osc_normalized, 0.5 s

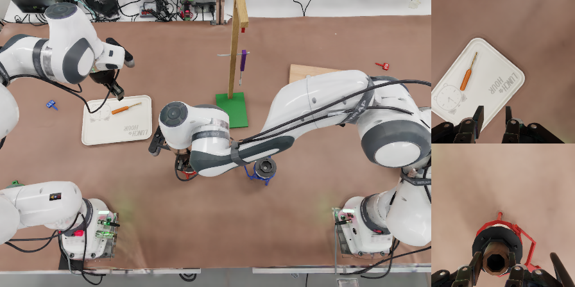R 189 132 153, -1 1 -100, 96 -28 -1, 36. L 393 379 265, 0 0 -100, -70 -71 0, 28. Camera -92 24 1045, 36 1 -93, 0 -100 -1

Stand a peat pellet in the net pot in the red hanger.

[-0.001, 0.002, 0.002, 0.000, 0.000, 0.000, 1.00, 0.000, 0.000, 0.000, 0.000, 0.000, 0.000, 0.34]
